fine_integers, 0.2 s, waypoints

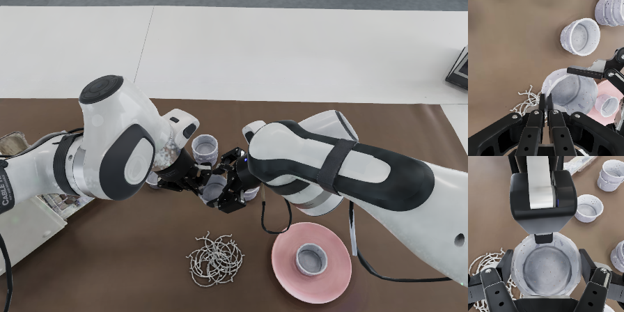R 486 58 160, 1 71 -71, 100 -3 -1, 77. L 483 88 165, 2 -33 -94, 7 -94 33, 5. Camera 151 16 792, 56 -2 -83, 0 -100 2
48622,5845,16036,-17859,-17334,-7326,7749,48302,8847,16454,28056,975,138,534

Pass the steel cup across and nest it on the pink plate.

48595,5663,16236,-17862,-17325,-7326,3680,48208,8702,16553,28050,967,185,317
